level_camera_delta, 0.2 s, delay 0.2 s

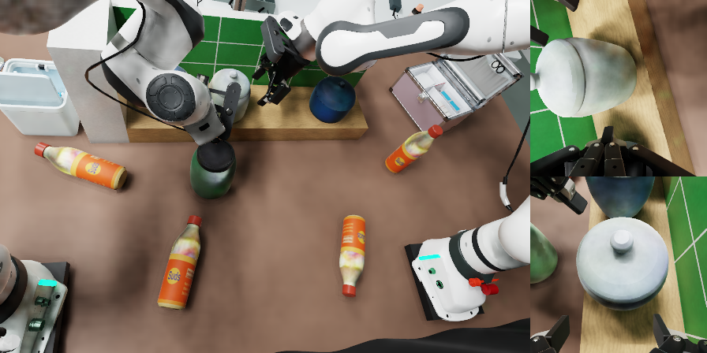R 131 651 612, -45 89 -7, -17 0 99, 90. L -13 644 538, 11 76 64, -12 65 -75, 0. Camera 815, 21 86 46, 97 -23 0

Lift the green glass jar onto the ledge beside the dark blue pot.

R494448397500488499500 L488452388507471496499
